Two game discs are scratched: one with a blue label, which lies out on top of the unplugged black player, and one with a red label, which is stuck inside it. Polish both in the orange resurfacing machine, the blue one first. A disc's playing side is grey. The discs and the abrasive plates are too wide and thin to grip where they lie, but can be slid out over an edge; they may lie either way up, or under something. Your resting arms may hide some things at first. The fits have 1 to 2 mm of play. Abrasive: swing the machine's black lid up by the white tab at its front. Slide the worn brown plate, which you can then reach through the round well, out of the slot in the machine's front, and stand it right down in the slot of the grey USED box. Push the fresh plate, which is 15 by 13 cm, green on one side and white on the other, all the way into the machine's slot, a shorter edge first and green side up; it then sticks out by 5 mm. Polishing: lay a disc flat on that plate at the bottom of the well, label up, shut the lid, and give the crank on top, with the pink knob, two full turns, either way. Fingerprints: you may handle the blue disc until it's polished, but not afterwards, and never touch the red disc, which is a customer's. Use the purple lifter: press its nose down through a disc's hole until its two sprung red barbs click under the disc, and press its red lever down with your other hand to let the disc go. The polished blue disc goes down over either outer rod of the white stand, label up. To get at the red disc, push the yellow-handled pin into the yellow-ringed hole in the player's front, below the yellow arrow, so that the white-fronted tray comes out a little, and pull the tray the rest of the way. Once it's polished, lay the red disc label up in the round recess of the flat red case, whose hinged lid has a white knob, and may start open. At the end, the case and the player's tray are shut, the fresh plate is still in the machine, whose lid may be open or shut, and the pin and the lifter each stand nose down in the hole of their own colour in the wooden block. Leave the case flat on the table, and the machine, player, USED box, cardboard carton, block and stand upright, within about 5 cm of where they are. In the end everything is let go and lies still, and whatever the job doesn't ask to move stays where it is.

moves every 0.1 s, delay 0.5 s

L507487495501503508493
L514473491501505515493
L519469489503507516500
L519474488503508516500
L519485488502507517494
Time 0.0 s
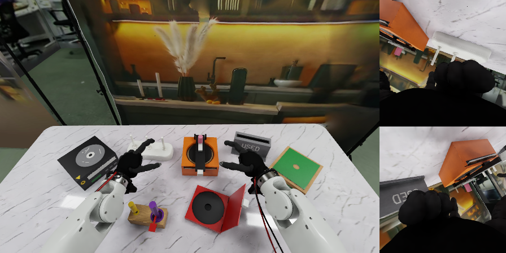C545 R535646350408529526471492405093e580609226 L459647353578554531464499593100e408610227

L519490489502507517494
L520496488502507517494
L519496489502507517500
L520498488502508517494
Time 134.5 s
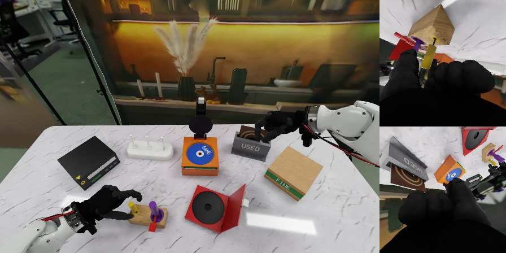C545 R558614351421547460526466410000e614559260 L449650307576562481525500597040e389593209

hold
hold
L500500500500500500483
L500500500500500500483
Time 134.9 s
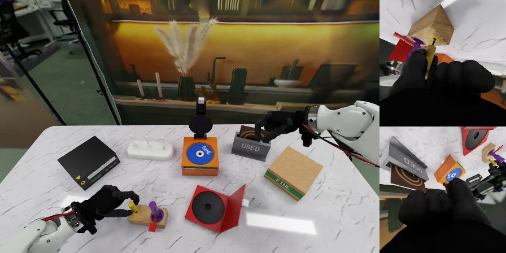C545 R558614351421547460526466410000e614559260 L449650307576562481524500597017e389593209

L500500500500500500489
L500500500500500500489
L500500500500500500489
hold
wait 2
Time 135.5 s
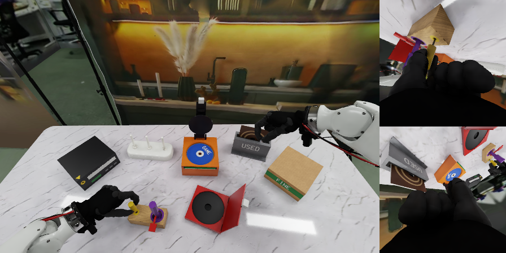C545 R558614351421547460526466410000e614559261 L449650307576562481524500597015e389592209

hold
R485503499 L500494500
R470507498 L500487500
R461509495 L499483500
R474507495 L499488500
R475506495 L498489500
R470508497 L496487501501500501490
R461509494 L495485501502500502490
R473506495 L496489501
R474506495 L492490501503500503490
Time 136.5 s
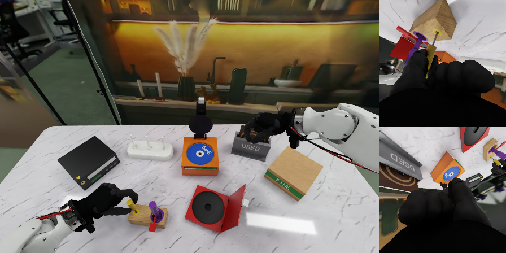C545 R547616351421547460526466410000e613561262 L449646307576562481524500597015e387590208

R470508497 L487489502505500506490
R462509494 L484487502506499506490
R474506495 L489491501504500504490
R489503497 L482491502506499507490
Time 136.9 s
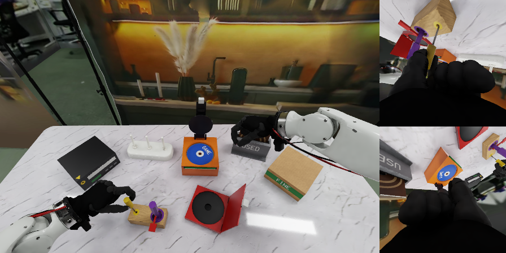C545 R535618350421547460526466410000e611563264 L448641307576563482524499597015e385587207

R498501499 L472487504510499511490
L477488503507499508490
L477489503507499508490
L472488504511499512490
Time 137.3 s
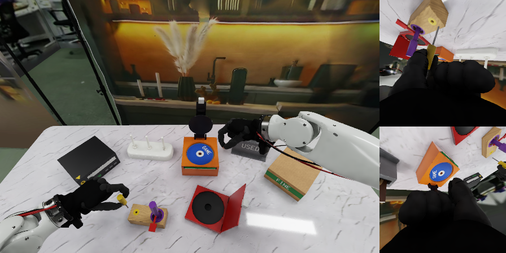C545 R524621349421547460526466410000e609565267 L442637307571569487524494597015e384583205

L469487506513498513490
L471489505513497513490
L475492505512498513490
L478493505512498513490
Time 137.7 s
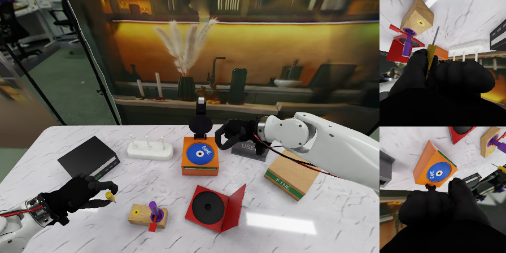C545 R523621349421547460526466410000e608566267 L433633309561579496524486596015e383580201

L481495505513498513490
L483497505513498512490
L484498505512498512490
L484499505512498513490
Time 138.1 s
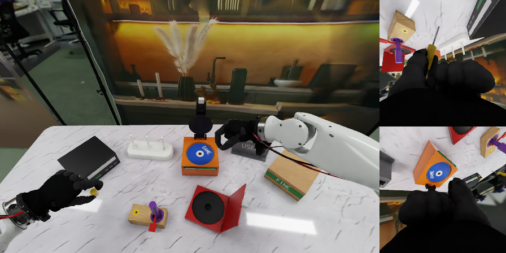C545 R523621349421547460526466410000e608566267 L421629311544589513526474593015e384578197

L487504504512498513490
L489508504512498512490
L492516504512498512490
L495521505512498512490
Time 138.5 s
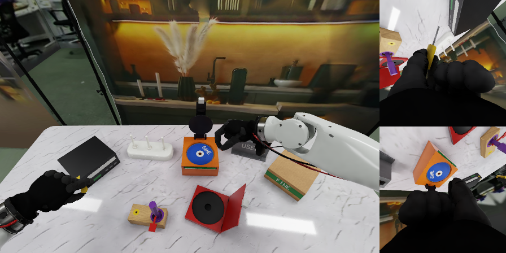C545 R523621349421547460526466410000e608566267 L413628313525592531530462588015e386578193

L499528505512498512490
L501533505512498512490
L503537504510498511490
L504536505509498510490
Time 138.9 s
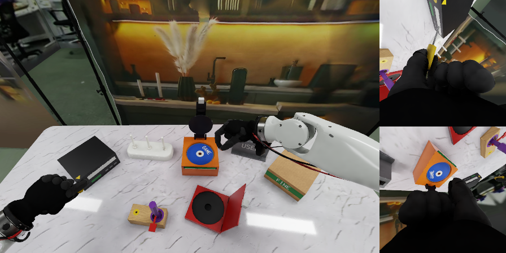C545 R523621349421547460526466410000e608566267 L407631315505587548537453580015e389580192

L504527504507499507490
L503522504506499505490
L500520505506499505490
L500518504505499505490
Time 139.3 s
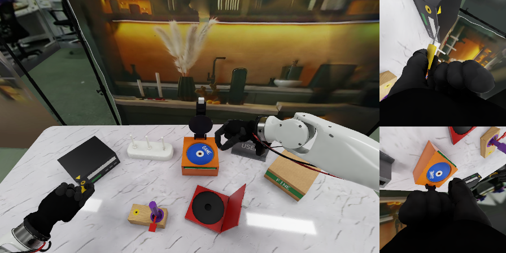C545 R523621349421547460526466410000e608566267 L407644317487577563545448573015e393587194

L500514504504499504490
L500509503502499502490
L497505504
L495501505501500501490
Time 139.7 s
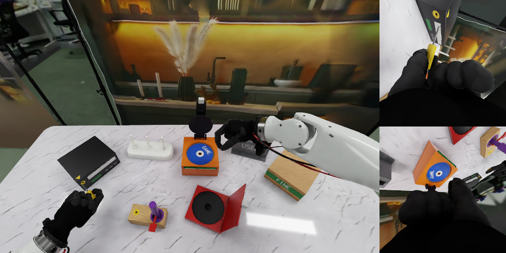C545 R523621349421547460526466410000e608566267 L408654318479569570549446568014e397594197

L494500506
L494501506
L493501506
L494500505
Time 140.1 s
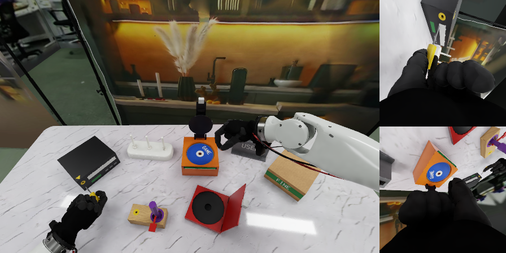C545 R523621349421547460526466410000e608566267 L408659319476565572551445567014e399597200

L496499503
L499499501
hold
hold
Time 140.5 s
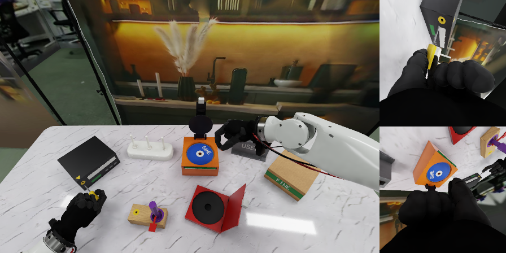C545 R523621349421547460526466410000e608566267 L406659321476565572551445566014e399598202

hold
L499500502503500503490
L499501503504500505490
L498502504502500502490
L496501504
L496500504
L498500502
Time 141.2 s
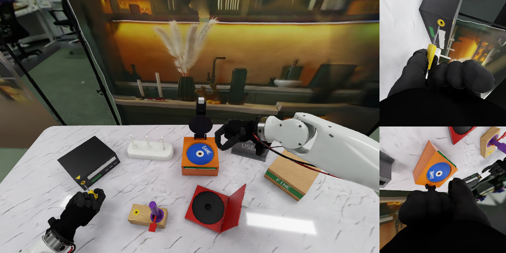C545 R523621349421547460526466410000e608566267 L405659322474563574552445565014e399598203

hold
hold
hold
L499501500
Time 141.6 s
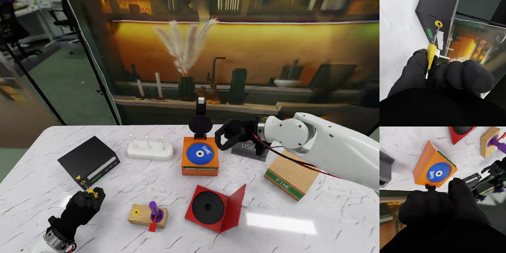C545 R523621349421547460526466410000e608566267 L404660323473561575553445564014e399599205

L498502500
L496501502
L495500504
L494499505
L494500505
L496500503
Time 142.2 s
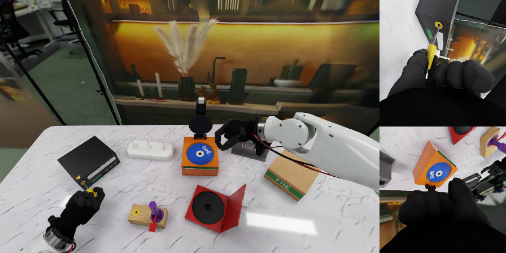C545 R523621349421547460526466410000e608566267 L403660323473561575553445564014e399599205

hold
hold
hold
L498500502
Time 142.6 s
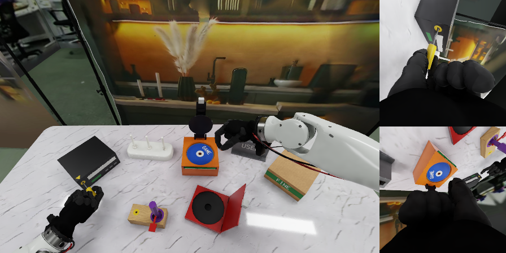C545 R523621349421547460526466410000e608566267 L401660325473561575553445564014e399600207

L497500504
L495500505
L495500505
L495500504
L494499504
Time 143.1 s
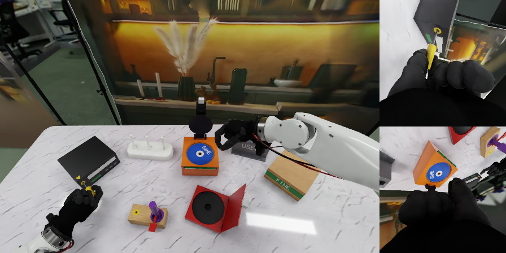C545 R523621349421547460526466410000e608566267 L400660326473561575553445564014e398600208

L493499505
L494500505
L495499503
L496499502
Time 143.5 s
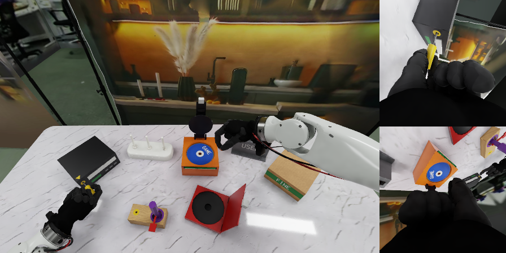C545 R523621349421547460526466410000e608566267 L399660327474561575554445564014e398600209

L497499501
L497499501
L497499501
L497499501
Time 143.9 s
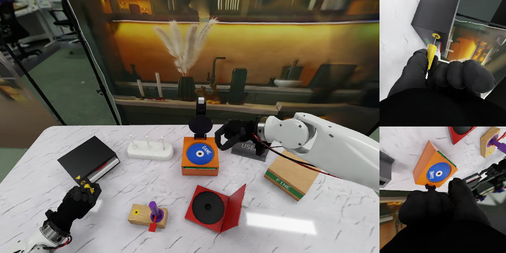C545 R523621349421547460526466410000e608566267 L398660328474561575554445564014e398600211

L497499501
L498499501
L498499501
L498499501
hold
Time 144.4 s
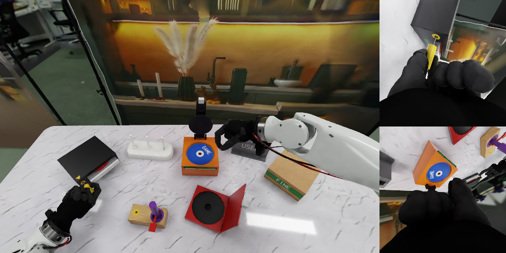C545 R523621349421547460526466410000e608566267 L398660328474561575554445564014e398600211

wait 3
L504499497
L508499493
L516500488
L523502484
L526503482
L527503481
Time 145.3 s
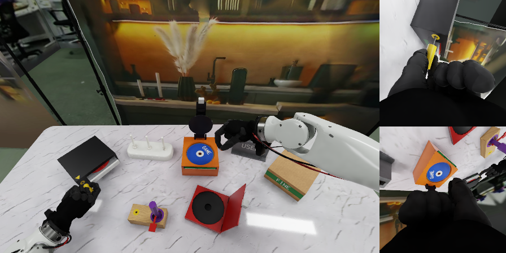C545 R523621349421547460526466410000e608566267 L397660329473561574553445564014e398600210

L521502486496501492490
L516501492492500485490
L513499495492500484490
L512498495492500484490
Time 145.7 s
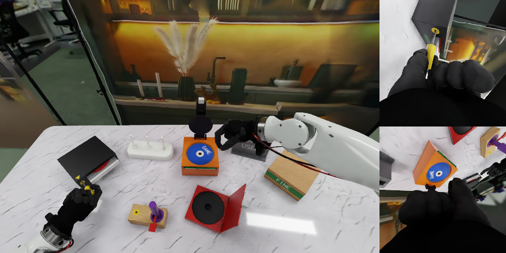C545 R523621349421547460526466410000e608566267 L402659324472560575553445565014e398599206

L511498495492500484490
L511497496492500484490
L513496495492500484490
L514496495492500484490
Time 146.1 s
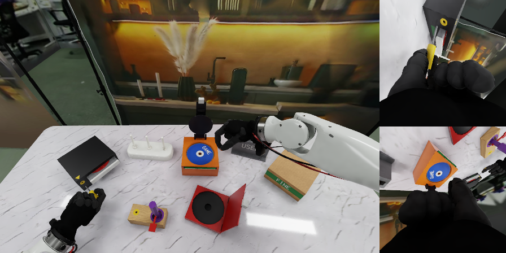C545 R523621349421547460526466410000e608566267 L406659321481570569541442570014e399598202

L516495494491500484490
L517493493491500484490
L521490492492500484490
L522490492491500485490
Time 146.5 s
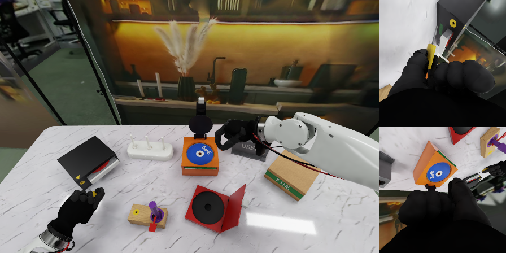C545 R523621349421547460526466410000e608566267 L409658321498580560525443578014e398596200

L525488491491500484490
L527486490491500484490
L530485489491500484490
L531484489491501484490
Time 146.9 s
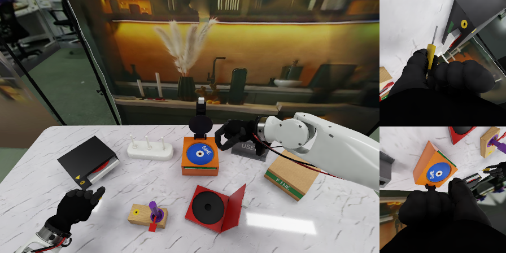C545 R523621349421547460526466410000e608566267 L413655319516586549510449585014e399595198

L532483488491501484490
L533482488491501484490
L534481488491501484490
L533481488491500484490
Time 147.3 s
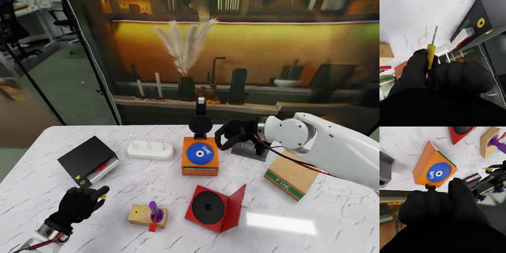C545 R523621349421547460526466410000e608566267 L422650316535586537497461592014e400593194

L532481488491501485490
L533481488491502485490
L528484490493504489490
L522489492495506494490
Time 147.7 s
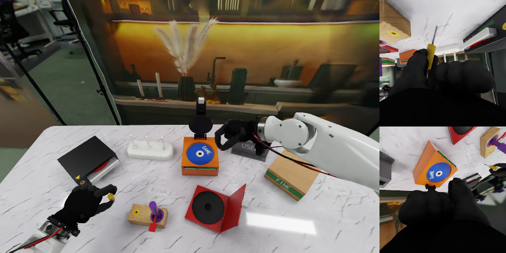C545 R523621349421547460526466410000e608566267 L434643312555580525490476597014e402592190

L517492494495506496490
L514493496497504497490
L509499497499503498490
L506504498
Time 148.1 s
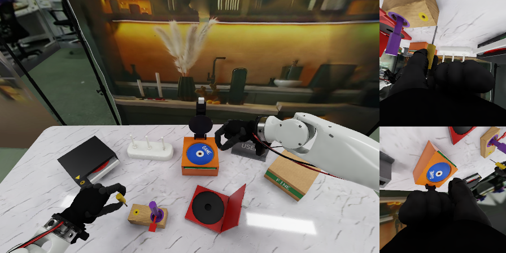C545 R523621349421547460526466410000e608566267 L445637308570570514488492599014e403591188

L505507498
L505507498
L505507498
L505505498
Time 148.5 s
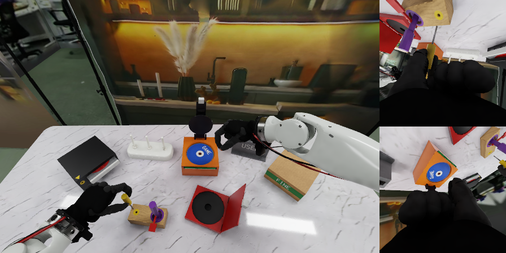C545 R523621349421547460526466410000e608566267 L449635307573568507493498600014e402591189

L504502498
L504500498
L504500498
L504499498
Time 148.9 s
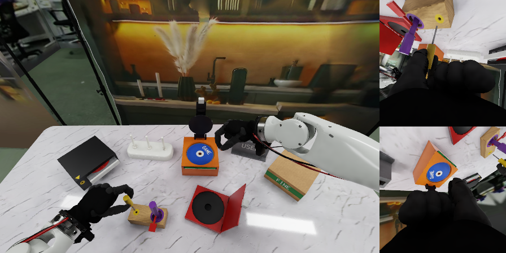C545 R523621349421547460526466410000e608566267 L449638307573568506493498600014e402591190

L504499498
L503500499
L502500499
hold
hold
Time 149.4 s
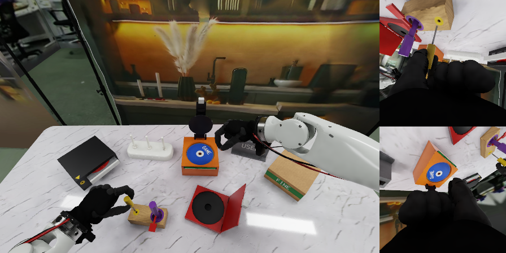C545 R523621349421547460526466410000e608566267 L449639307573568506493498600014e402592190

hold
L500501500501500503490
L499502500502500506490
L500503500501500503490
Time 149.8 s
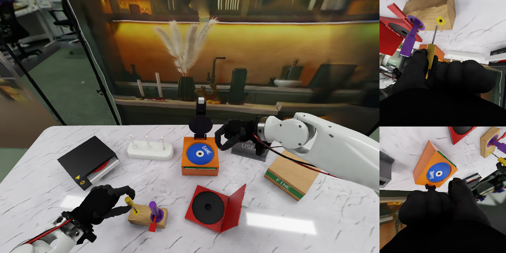C545 R523621349421547460526466410000e608566267 L450639306574567506494498600014e402592190

L501505500
L500507500
L500504501
hold
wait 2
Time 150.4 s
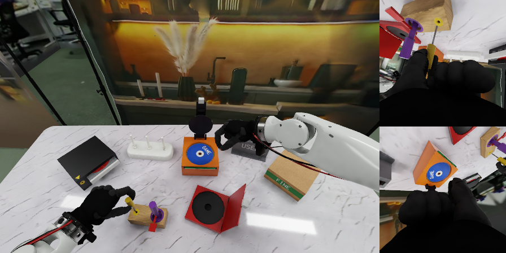C545 R523621349421547460526466410000e608566267 L450640306570571507494496600014e402591189

hold
L499502500
L498503500
L499505500
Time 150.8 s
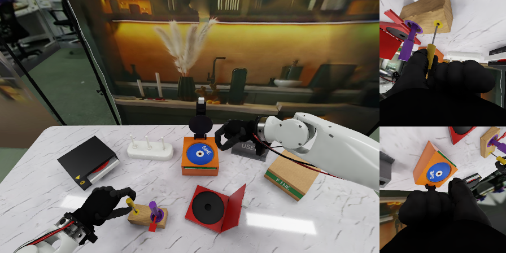C545 R523621349421547460526466410000e608566267 L450641306570571507494496600014e402592190

L500507501
L500504500
L500504500
L500506500
L500505500
hold
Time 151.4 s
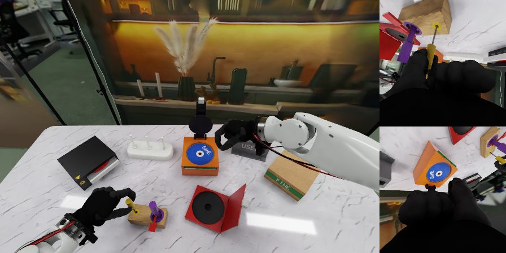C545 R523621349421547460526466410000e608566267 L450643307570571507494496600014e403592190

hold
hold
hold
L500505500
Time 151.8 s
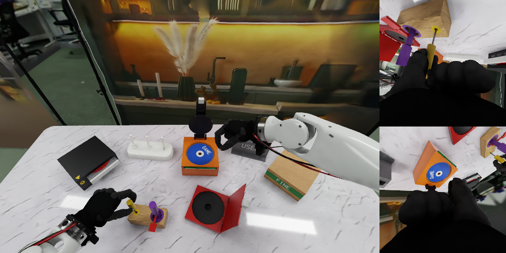C545 R523621349421547460526466410000e608566267 L450645307570571507494496600014e403593191

L500510500
L501513500
L501512501
L500507501500500500514
L500502500500500500507
hold
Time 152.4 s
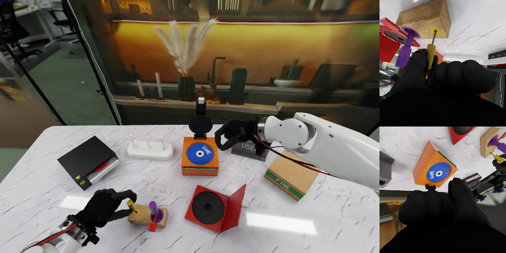C545 R523621349421547460526466410000e608566267 L450647307570571507494496600014e403594191

hold
hold
hold
L500500500500500500517
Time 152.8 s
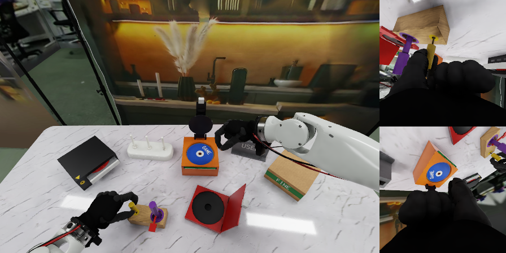C545 R523621349421547460526466410000e608566267 L450650307570571507494496600017e404595192

L500500500500500500517
L500500500500500500508
hold
hold
hold
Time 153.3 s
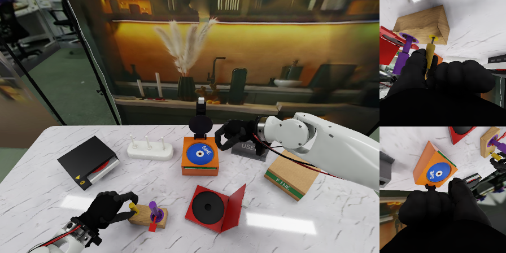C545 R523621349421547460526466410000e608566267 L450650307570571507494496600025e404595192

L497488500
L494476499
L491469500
L491469499
L494482500
L497495500
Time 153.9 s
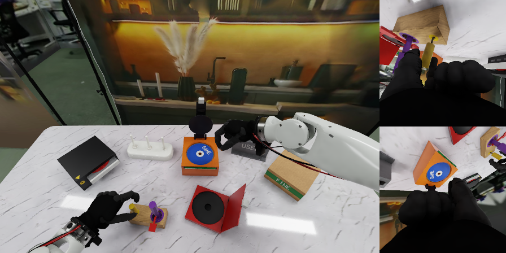C545 R523621349421547460526466410000e608566267 L450649307571570507494497600032e403594191

hold
hold
L486503507499498504500
L474505514497495508500
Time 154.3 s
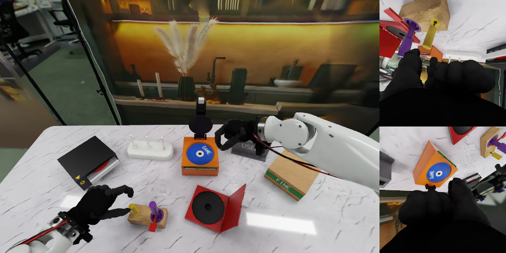C545 R523621349421547460526466410000e608566267 L447638307571571507494496600032e401590189

L468505519498494509500
L481502512499497505500
L480503512499496506500
L473505515498495508500
L468505519498494509500
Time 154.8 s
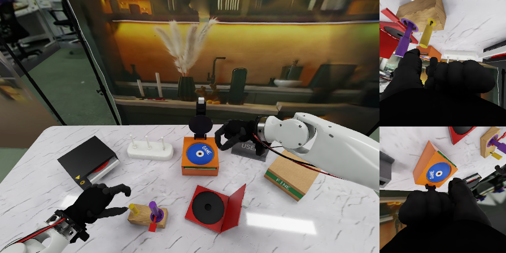C545 R523621349421547460526466410000e608566267 L442639309566575507491498600032e400590190

L480502512499497506500
L481502512499497506500
L473506515498495508500
L468505519498494509500
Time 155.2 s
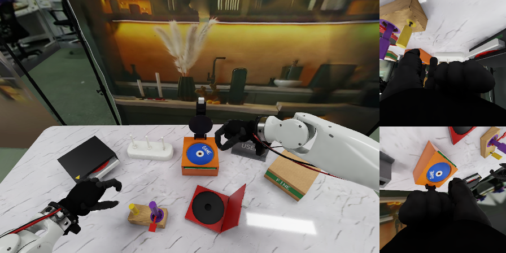C545 R523621349421547460526466410000e608566267 L432641314558581509485500599032e398591193

L480502512499496506500
L480502512499496506500
L473506515498495508500
L471505518498495508500
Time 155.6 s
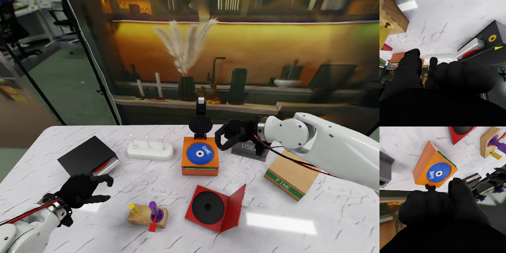C545 R523621349421547460526466410000e608566267 L422643319549587510479501598032e396592197

L482503512499497505500
L485502510499497505500
L485503509499497505500
L486502509499498504500
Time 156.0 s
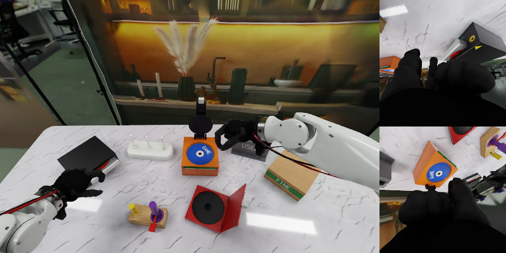C545 R523621349421547460526466410000e608566267 L412645325539592511472501596032e394593201

L488503507499498503500
L489502506499498503500
L492502505499498503500
L493501505
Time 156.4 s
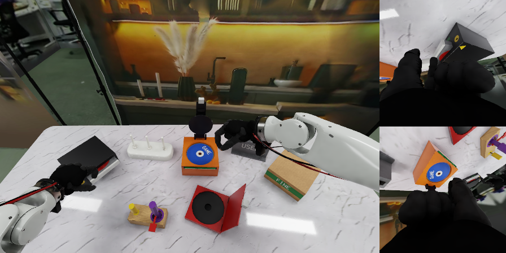C545 R523621349421547460526466410000e608566267 L405646329531594511467500594032e392594206

L494501504500499502500
L493501504
L494501504499499502500
L496501502
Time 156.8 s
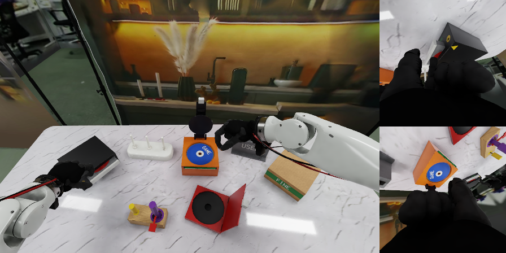C545 R523621349421547460526466410000e608566267 L401647331527596510464500593032e391594208

L498500501
hold
hold
hold
